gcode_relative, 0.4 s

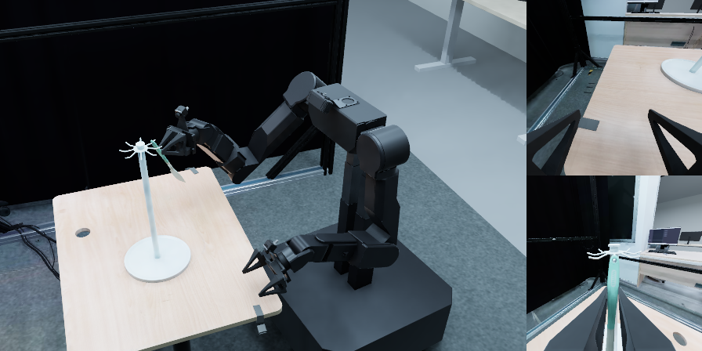R 684 -99 367, 88 46 8, 46 -89 0, 16. L 557 226 64, 93 -1 -36, -1 -100 1, 99. Base. Camera 1081 1249 1219, -39 -73 -56, -88 48 0

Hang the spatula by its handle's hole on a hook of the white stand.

T1 G91 G1 X2.6 Y1.1 Z-0.9 A0.0 B0.0 C0.0 S0.0
T2 G91 G1 X0.0 Y0.0 Z0.0 A0.0 B0.0 C0.0 S100.0
